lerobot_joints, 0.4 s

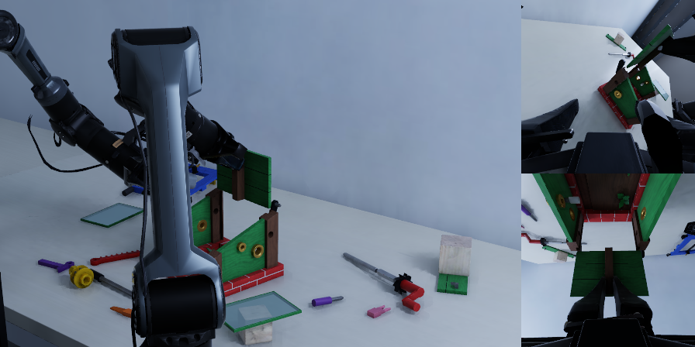R joints 55 110 -77 -58 52 -85, 386 -39 183, 76 -12 -63, 16 99 0, 14. L joints -1 120 -59 -87 55 106, 391 116 92, 27 -81 -52, -70 -53 47, 100. Camera -577 -894 577, 73 61 -31, 64 -77 0
{"right_j1.pos": 54.8, "right_j2.pos": 109.6, "right_j3.pos": -77.2, "right_j4.pos": -58.3, "right_j5.pos": 51.9, "right_j6.pos": -85.1, "right_grip.pos": 14, "left_j1.pos": -1.3, "left_j2.pos": 119.6, "left_j3.pos": -58.6, "left_j4.pos": -86.8, "left_j5.pos": 55.2, "left_j6.pos": 105.9, "left_grip.pos": 100}

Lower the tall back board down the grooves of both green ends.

{"right_j1.pos": 55.0, "right_j2.pos": 109.5, "right_j3.pos": -76.6, "right_j4.pos": -58.5, "right_j5.pos": 52.2, "right_j6.pos": -84.4, "right_grip.pos": 0, "left_j1.pos": -1.3, "left_j2.pos": 119.6, "left_j3.pos": -58.6, "left_j4.pos": -86.8, "left_j5.pos": 55.2, "left_j6.pos": 105.9, "left_grip.pos": 100}
